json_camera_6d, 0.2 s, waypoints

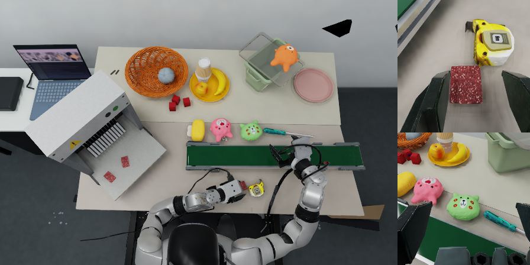R 289 34 852, -34 -63 70, 93 -35 14, 82. L 166 221 977, 80 -9 59, 35 88 -34, 48. Camera 1034, 0 -36 -93
{"right": {"position": [0.289, 0.034, 0.852], "rotation": [-0.156, -0.695, -0.701, 0.927, -0.348, 0.138], "gripper": 0.082}, "left": {"position": [0.166, 0.221, 0.977], "rotation": [0.486, -0.473, -0.735, 0.346, 0.876, -0.335], "gripper": 0.048}}

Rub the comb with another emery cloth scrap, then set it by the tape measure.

{"right": {"position": [0.289, 0.034, 0.852], "rotation": [-0.156, -0.695, -0.701, 0.927, -0.348, 0.138], "gripper": 0.082}, "left": {"position": [0.163, 0.218, 0.963], "rotation": [0.475, -0.470, -0.744, 0.342, 0.877, -0.337], "gripper": 0.048}}
